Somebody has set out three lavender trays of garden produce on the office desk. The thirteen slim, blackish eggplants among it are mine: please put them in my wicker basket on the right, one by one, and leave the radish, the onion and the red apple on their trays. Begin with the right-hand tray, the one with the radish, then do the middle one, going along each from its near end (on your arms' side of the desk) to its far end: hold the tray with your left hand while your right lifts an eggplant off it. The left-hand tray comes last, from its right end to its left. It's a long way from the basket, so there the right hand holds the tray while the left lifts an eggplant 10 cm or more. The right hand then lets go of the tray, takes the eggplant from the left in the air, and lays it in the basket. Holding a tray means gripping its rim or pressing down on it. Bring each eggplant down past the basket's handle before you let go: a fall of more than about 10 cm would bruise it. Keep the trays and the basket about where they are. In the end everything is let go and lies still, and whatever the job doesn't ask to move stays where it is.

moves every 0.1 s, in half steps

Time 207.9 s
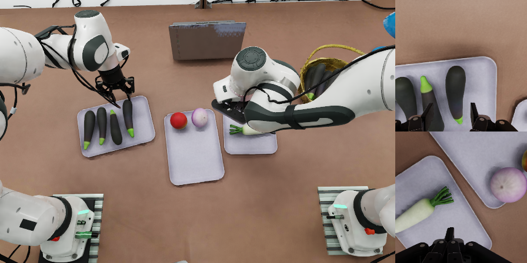C571 R532723350503600506414499552000e613593290 L423733366504596471599500514056e390596295

R414530493502504508500
R404530494504502510500
R420530499504502508500
R418532499504504508500
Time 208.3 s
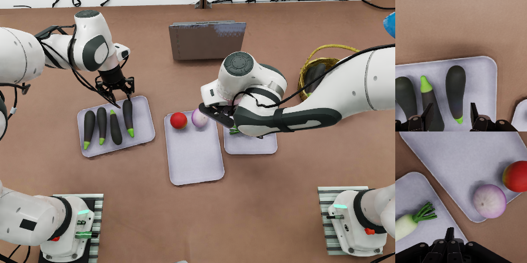C571 R520724347498600506414495551000e609596293 L423733366504596471599500514056e390596295

R414532499506504508500
R404532496506502510500
R420530497506502508500
R418532497504502508500
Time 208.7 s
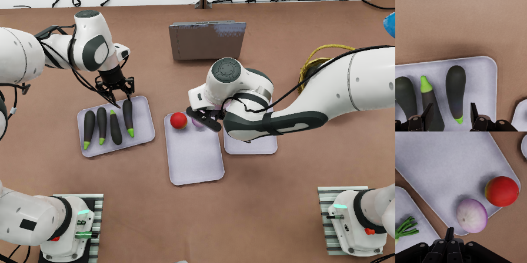C571 R508726345493599508414490550000e604599296 L423733366504596471599500514056e390596295

R414532497504502508500
R404534496506502510500
R420532497504504508500
R418534497504504508500
